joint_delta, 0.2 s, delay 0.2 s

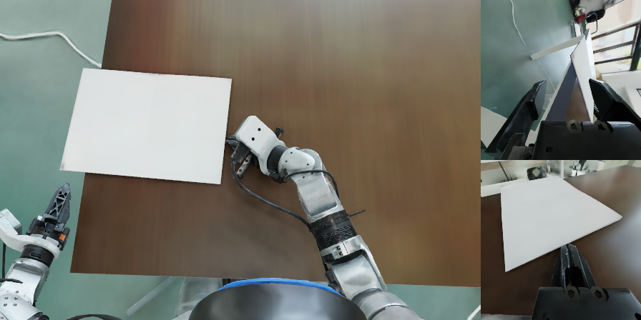R joints -31 2 15 21 -11 21 40, 337 54 8, 45 76 -48, 86 -51 -1, 0. L joints 8 30 55 17 -65 61 -27, 220 353 3, 92 -10 -38, 31 -40 86, 61. Camera 90 30 713, 28 1 -96, 3 -100 0

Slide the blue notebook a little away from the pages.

R498502504497498508502500 L500500500500500500500499
